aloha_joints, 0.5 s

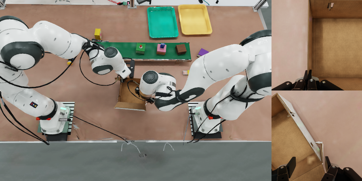R joints 56 2 25 -149 -2 151 120, 64 -84 117, 0 2 -100, -60 -80 -1, 64. L joints -30 18 -30 -138 16 163 21, 233 44 78, 1 -18 -98, -100 7 -3, 4. Camera -224 -12 1124, 33 -2 -95, -1 -100 1
[-0.529, 0.316, -0.520, -2.414, 0.277, 2.848, 0.371, 0.04, 0.985, 0.030, 0.428, -2.593, -0.031, 2.638, 2.091, 0.72]

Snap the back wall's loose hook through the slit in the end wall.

[-0.536, 0.321, -0.515, -2.416, 0.282, 2.851, 0.364, 0.00, 0.970, 0.029, 0.438, -2.604, -0.023, 2.631, 2.093, 0.72]
